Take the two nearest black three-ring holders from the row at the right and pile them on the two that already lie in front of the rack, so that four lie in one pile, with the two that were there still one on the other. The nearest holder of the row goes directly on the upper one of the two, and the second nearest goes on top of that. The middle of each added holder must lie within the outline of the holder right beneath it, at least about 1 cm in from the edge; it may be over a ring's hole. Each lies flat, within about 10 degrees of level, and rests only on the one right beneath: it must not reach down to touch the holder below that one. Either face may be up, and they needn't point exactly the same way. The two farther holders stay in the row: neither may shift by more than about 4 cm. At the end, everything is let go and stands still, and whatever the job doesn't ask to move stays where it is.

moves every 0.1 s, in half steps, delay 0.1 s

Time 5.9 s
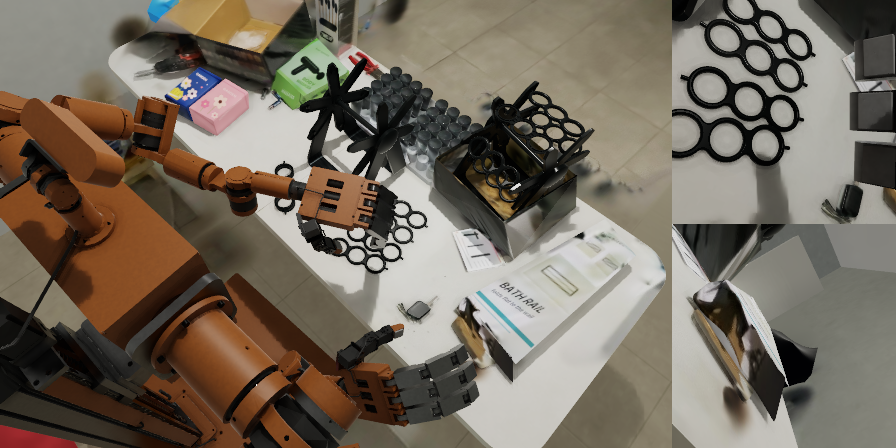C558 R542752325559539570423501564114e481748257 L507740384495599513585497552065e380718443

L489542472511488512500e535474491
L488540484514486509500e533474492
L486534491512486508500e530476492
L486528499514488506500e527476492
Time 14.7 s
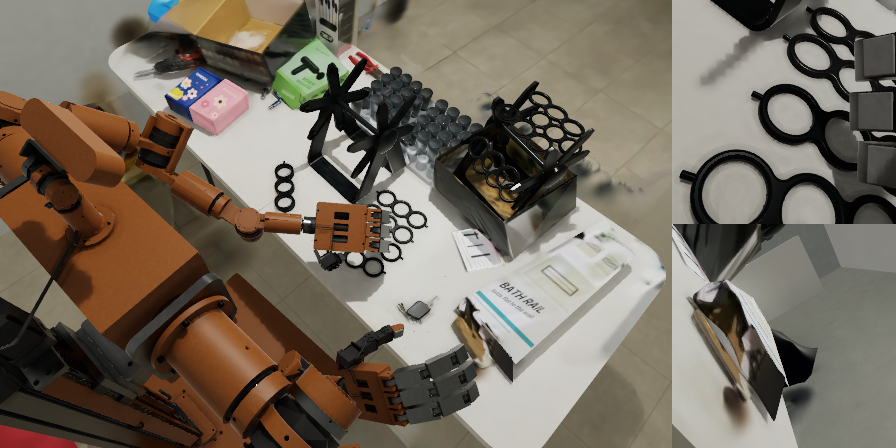C558 R542752325559539570423501564114e481748257 L508774398479592534571490569065e383722434

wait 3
L497512497
L492524494
L492518497
L497512500
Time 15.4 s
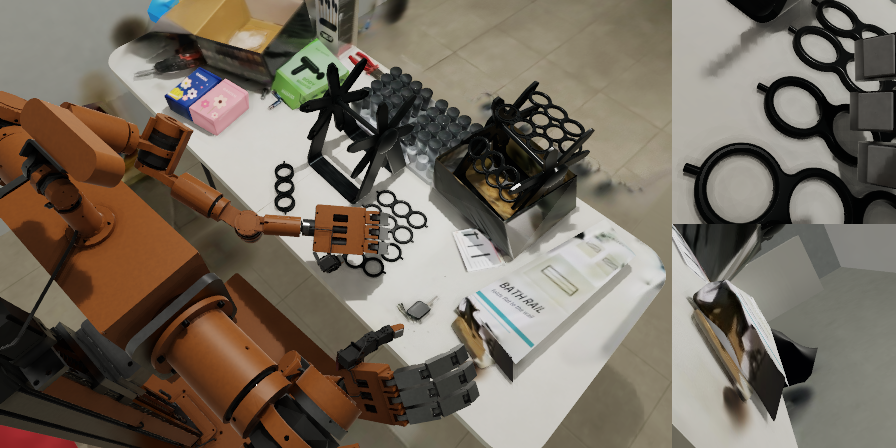C558 R542752325559539570423501564114e481748257 L507777398479592534571490569066e383723433

L500514500
L500512500
L500508500
L500508500
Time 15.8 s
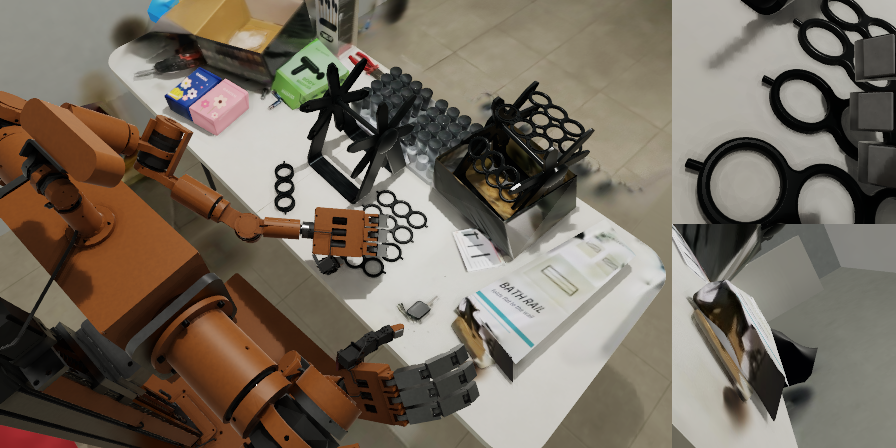C558 R542752325559539570423501564114e481748257 L507779398480592534571490569065e382723432

L500508500
L500508500
L500508500
L500504500500500500495e495508491
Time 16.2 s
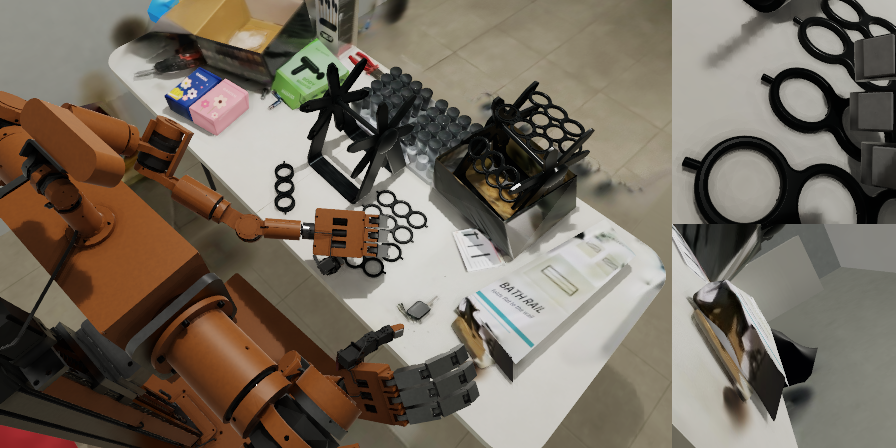C558 R542752325559539570423501564114e481748257 L507780398480592535571489569065e383723432

L499502499500500500495e493508493
L499502499500500500495
L500500500500500500495
L500500500501500501495
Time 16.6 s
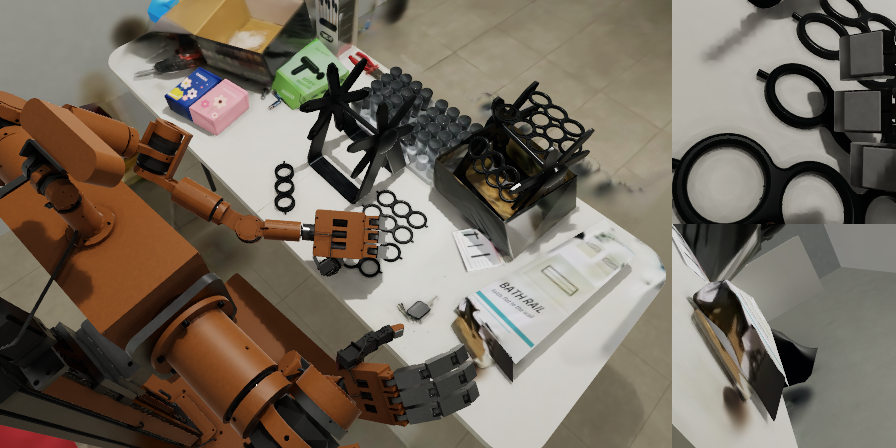C558 R542752325559539570423501564114e481748257 L507781397480592534571489569054e382724430

L500502500501500501495
L500500500500500500496
L500500500500500500495
hold
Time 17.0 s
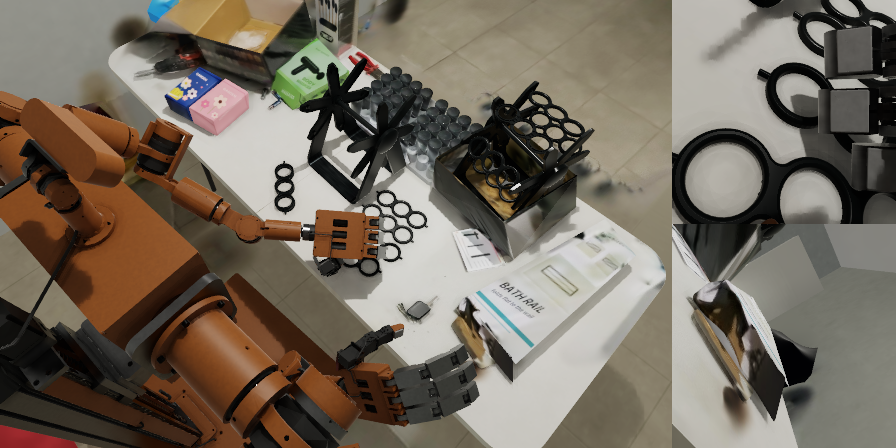C558 R542752325559539570423501564114e481748257 L507781398479592534571490569043e382724430

hold
hold
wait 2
L500492500
L500482500
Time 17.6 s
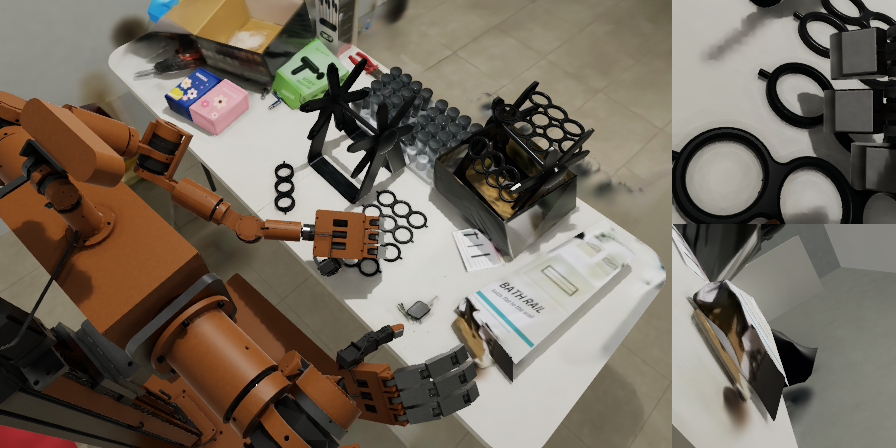C558 R542752325559539570423501564114e481748257 L507781398479591535571490569044e382724430

L499478499
L499474499
L500474500
L499474499
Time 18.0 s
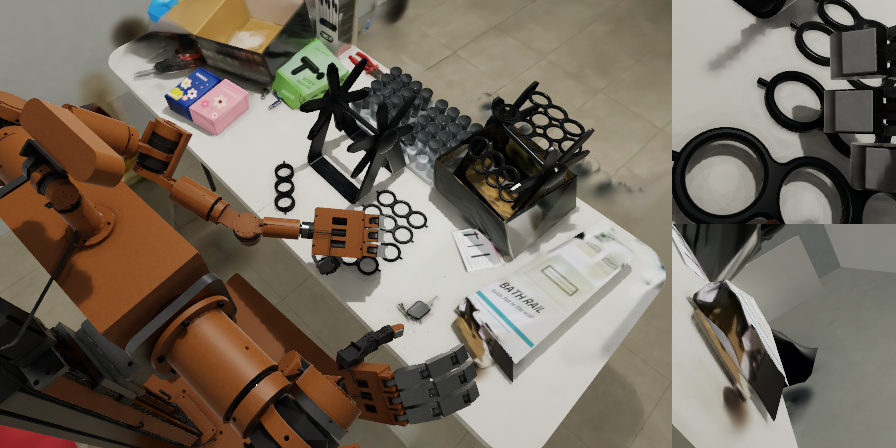C558 R542752325559539570423501564114e481748257 L506777397479591535572490569044e382724431

L499474499
L499474499
L499476499
L497476497
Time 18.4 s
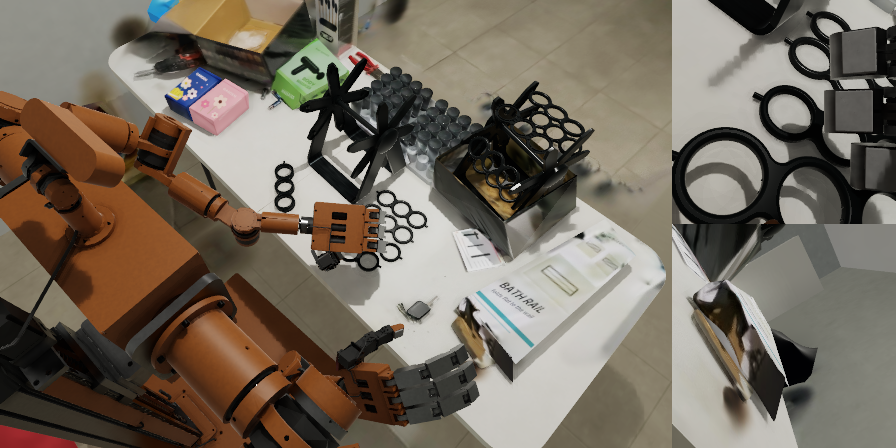C558 R542752325559539570423501564114e481748257 L506771397479591535571490569044e382723433

L497474497
L499472499
L499478499
L499480499
